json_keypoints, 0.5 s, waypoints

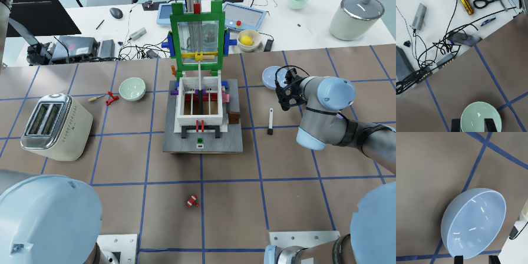R 655 -366 177, 68 -5 -73, 68 42 60, 23. L 751 184 508, 46 19 -87, -41 -82 -39, 21. Camera 182 -28 795, 41 4 -91, -2 -100 -6
{"right": {"points": [574.0, -359.6, 264.9, 640.7, -374.5, 164.0, 669.9, -356.6, 189.6]}, "left": {"points": [695.7, 162.2, 612.3, 741.9, 167.4, 499.7, 759.1, 201.4, 516.0]}}

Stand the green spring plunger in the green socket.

{"right": {"points": [522.8, -441.2, 239.8, 546.1, -496.5, 133.7, 581.9, -474.4, 138.6]}, "left": {"points": [748.5, 320.6, 511.8, 750.9, 333.1, 390.8, 781.2, 358.5, 400.9]}}
